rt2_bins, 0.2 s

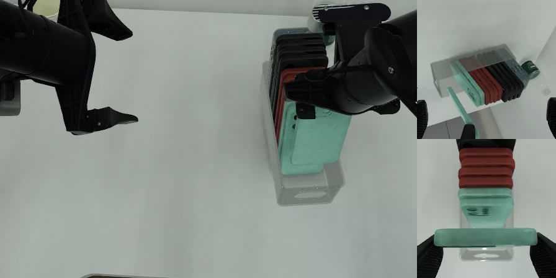R 357 -161 226, 39 6 -92, 14 -99 0, 73. L 333 100 284, 38 -48 -79, 92 16 35, 99. Camera 20 -28 691, 50 4 -86, 8 -100 0

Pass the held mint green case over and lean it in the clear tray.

0 128 128 122 128 128 128 95 128 128 128 128 128 128 0
